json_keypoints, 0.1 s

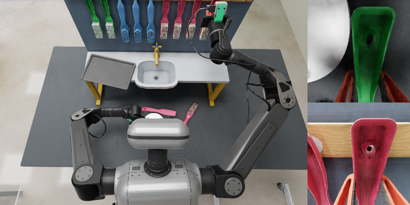R 656 -238 612, 100 -2 -1, -2 -100 1, 26. L 341 104 13, 0 0 -100, -71 70 0, 25. Camera -17 24 1172, 41 -2 -91, -2 -100 1
{"right": {"points": [535.9, -235.8, 612.9, 656.4, -215.3, 611.2, 655.4, -261.4, 611.9]}, "left": {"points": [340.9, 104.6, 132.6, 325.1, 120.4, 12.5, 357.3, 88.4, 12.6]}}

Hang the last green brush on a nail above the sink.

{"right": {"points": [543.9, -235.7, 611.0, 664.1, -228.0, 608.8, 663.7, -248.0, 609.1]}, "left": {"points": [342.6, 109.4, 159.9, 336.9, 114.9, 39.7, 351.3, 101.0, 40.1]}}
